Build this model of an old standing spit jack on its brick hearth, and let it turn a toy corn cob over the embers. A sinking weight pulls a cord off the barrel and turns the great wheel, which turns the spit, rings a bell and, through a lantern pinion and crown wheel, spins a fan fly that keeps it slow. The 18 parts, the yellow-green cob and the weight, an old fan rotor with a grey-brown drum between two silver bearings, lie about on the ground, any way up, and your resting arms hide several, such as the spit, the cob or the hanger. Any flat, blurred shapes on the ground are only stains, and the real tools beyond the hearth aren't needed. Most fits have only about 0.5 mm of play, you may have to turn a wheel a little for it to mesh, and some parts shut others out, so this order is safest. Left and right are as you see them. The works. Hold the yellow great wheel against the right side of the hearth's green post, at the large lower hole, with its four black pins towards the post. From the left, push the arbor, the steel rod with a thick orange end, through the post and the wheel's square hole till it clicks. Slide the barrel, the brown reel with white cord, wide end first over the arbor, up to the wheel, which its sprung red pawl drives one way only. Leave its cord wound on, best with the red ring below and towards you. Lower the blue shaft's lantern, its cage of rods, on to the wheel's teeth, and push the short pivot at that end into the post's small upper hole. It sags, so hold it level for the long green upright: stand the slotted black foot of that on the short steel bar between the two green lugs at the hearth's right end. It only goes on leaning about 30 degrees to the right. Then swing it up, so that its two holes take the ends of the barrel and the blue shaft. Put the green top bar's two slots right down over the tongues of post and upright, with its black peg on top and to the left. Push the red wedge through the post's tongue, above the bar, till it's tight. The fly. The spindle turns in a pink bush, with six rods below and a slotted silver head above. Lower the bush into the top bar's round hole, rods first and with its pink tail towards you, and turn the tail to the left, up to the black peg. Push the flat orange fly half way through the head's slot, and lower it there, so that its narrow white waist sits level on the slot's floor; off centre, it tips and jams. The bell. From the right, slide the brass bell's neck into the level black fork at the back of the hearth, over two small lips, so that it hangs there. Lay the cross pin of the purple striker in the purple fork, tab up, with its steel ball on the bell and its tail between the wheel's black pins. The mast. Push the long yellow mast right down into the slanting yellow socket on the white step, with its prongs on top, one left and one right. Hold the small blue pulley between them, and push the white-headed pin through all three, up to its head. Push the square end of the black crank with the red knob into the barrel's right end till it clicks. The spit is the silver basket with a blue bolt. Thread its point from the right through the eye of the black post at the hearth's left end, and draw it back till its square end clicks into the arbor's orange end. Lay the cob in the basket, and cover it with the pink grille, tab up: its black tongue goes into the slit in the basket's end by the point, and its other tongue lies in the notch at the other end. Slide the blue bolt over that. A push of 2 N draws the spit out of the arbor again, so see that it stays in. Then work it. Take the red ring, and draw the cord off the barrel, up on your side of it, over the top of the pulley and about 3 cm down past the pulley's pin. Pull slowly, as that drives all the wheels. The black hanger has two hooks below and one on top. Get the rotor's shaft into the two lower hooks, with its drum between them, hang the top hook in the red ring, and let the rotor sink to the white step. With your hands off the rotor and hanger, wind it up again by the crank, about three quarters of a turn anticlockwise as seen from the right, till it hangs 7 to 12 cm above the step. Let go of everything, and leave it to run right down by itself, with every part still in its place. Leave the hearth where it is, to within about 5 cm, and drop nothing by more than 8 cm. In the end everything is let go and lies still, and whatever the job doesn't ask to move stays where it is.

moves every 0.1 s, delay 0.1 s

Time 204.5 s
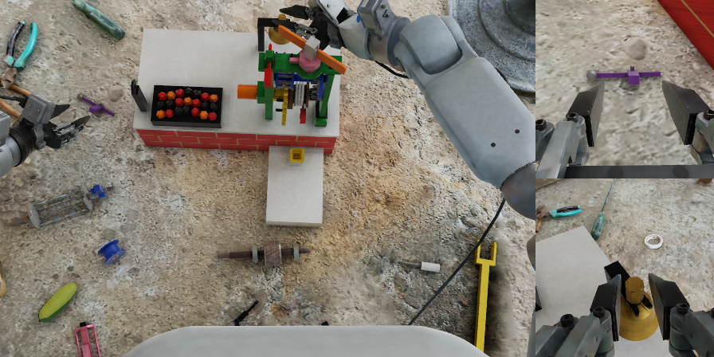C575 R504745388425550542551503586024e597681273 L411784358537571561587497451049e385660259

R501503499
R502503499
R502503499
R502503499
R508499495
R513494491
R520482487
R523472484
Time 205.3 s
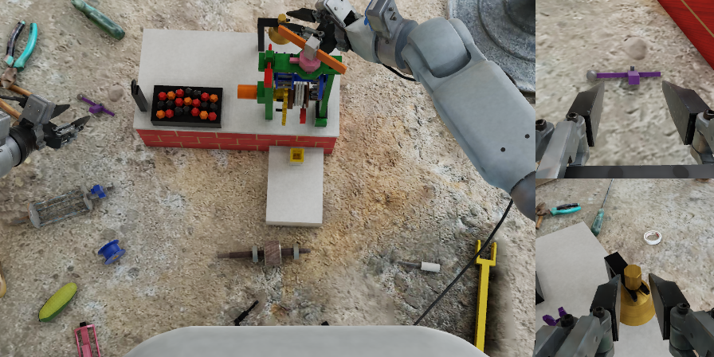C575 R510741384425551542551504586024e601680271 L411784358537571561587497451049e385660259

R514479490
R502491496
R496499497
R499500498
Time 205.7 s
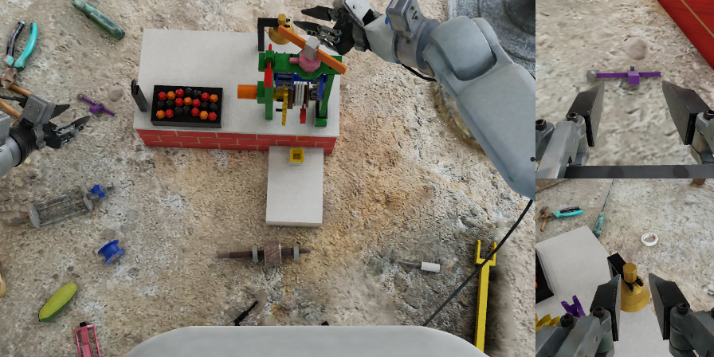C575 R513738382425551543551503586024e606679268 L411784358537571561587497451049e386660259

R499500498
R498499499
R499500499
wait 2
L503510503500500501477
L506518506500500502477
L507520505500500502483
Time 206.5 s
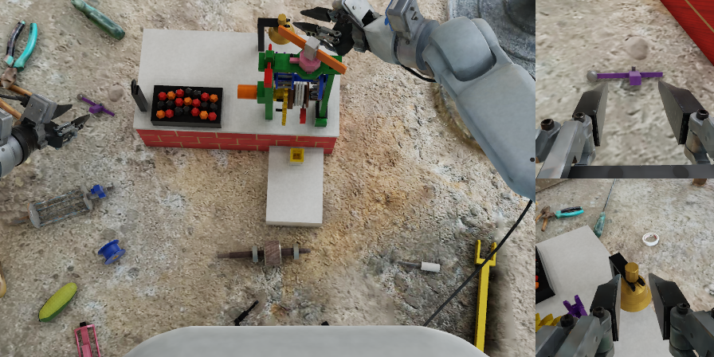C575 R513738382425551542551504586024e606679268 L413787360536571560587497451030e388662260

L502515506500499501495
L500512506
L501509506
L500505503
